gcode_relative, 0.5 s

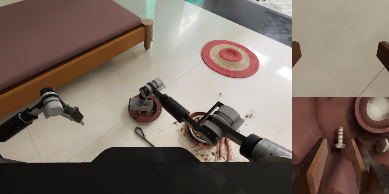R 559 42 30, 13 12 -98, -7 -99 -13, 22. L 463 411 101, -1 0 -100, -39 -92 0, 73. Base. Camera 136 0 878, 54 0 -84, 0 -100 0

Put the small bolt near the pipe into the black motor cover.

T1 G91 G1 X-15.5 Y-20.3 Z48.2 A-0.3 B0.7 C-2.4 S21.3
T2 G91 G1 X0.0 Y0.0 Z0.0 A0.0 B0.0 C0.0 S73.7
M100 (base) 0.0 0.0 0.1
